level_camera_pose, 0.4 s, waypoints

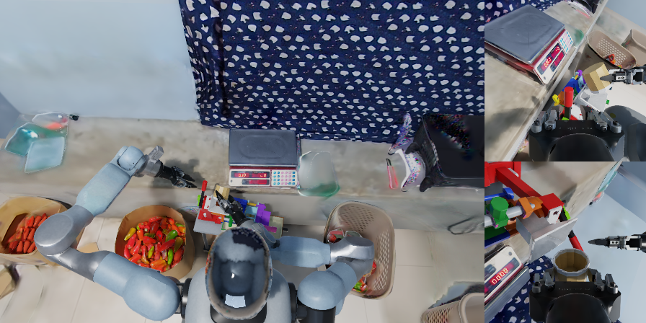R -89 1132 534, -53 15 83, -59 -77 -24, 62. L -210 1121 574, 69 72 3, 35 -30 -89, 40. Camera 1334, 0 85 52, 100 0 0
R478783384447515583441423476062 L448780394569572503535470411040

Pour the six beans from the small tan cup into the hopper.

R478783384447515584441423477022 L448780394569572502534470411040
